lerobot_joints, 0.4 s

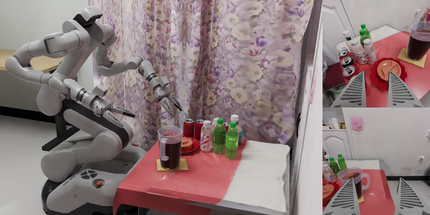R joints -127 3 8 -163 5 -17 5, 340 -257 297, 93 0 -37, 0 -100 0, 119. L joints 85 28 -11 -150 -7 60 -24, 431 202 193, 70 -30 -64, -49 -86 -14, 64. Camera 1035 -1660 930, -33 88 -34, 94 35 0
{"right_j1.pos": -127.2, "right_j2.pos": 3.0, "right_j3.pos": 7.7, "right_j4.pos": -162.7, "right_j5.pos": 5.2, "right_j6.pos": -17.5, "right_j7.pos": 5.1, "right_grip.pos": 99, "left_j1.pos": 85.3, "left_j2.pos": 28.1, "left_j3.pos": -10.7, "left_j4.pos": -150.3, "left_j5.pos": -7.1, "left_j6.pos": 59.5, "left_j7.pos": -23.6, "left_grip.pos": 53}

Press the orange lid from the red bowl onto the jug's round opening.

{"right_j1.pos": -127.2, "right_j2.pos": 3.0, "right_j3.pos": 7.7, "right_j4.pos": -162.7, "right_j5.pos": 5.2, "right_j6.pos": -17.5, "right_j7.pos": 5.1, "right_grip.pos": 99, "left_j1.pos": 39.7, "left_j2.pos": 51.0, "left_j3.pos": 25.2, "left_j4.pos": -127.2, "left_j5.pos": -8.0, "left_j6.pos": 68.3, "left_j7.pos": -41.1, "left_grip.pos": 34}
